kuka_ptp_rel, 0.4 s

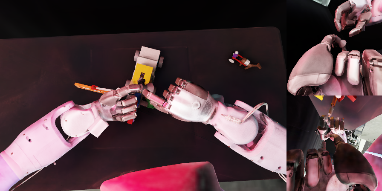R joints 31 -56 50 128 -140 -8 5, 368 -13 303, 47 64 -60, -49 -38 -79, 27, tips -52 -70 199, -47 -105 199, -28 -75 101, -8 -76 93, 11 -84 84. L joints 67 -52 -1 100 34 19 -12, 394 6 281, 2 -76 65, 3 -65 -76, 38, tips -50 72 197, -49 120 196, -28 79 97, -7 80 91, 12 87 82. Camera 240 24 946, 20 -2 -98, -11 -99 0

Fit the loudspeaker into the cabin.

R: PTP_REL {A1 15.95, A2 1.19, A3 -10.41, A4 1.41, A5 -6.52, A6 14.19, A7 0.47}
R: GRIP(29.1)
L: PTP_REL {A1 6.88, A2 1.74, A3 -0.68, A4 -8.11, A5 -6.04, A6 2.09, A7 -11.98}
L: GRIP(0.0)
